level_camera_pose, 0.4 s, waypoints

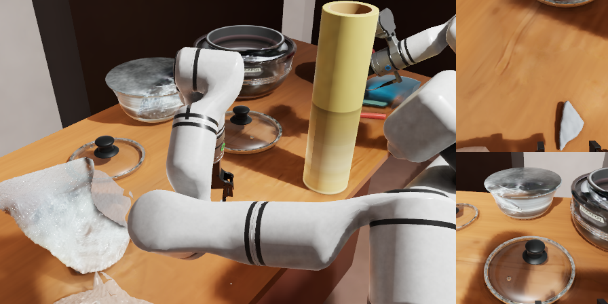R 233 471 997, -72 58 37, 46 0 89, 62. L -38 540 672, -2 93 37, 99 6 -9, 54. Camera 630, 0 55 83, 100 0 0
R558618499428558537546500589062 L490635418498593537599506491054

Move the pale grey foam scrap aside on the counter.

L496649425504598520598501478054
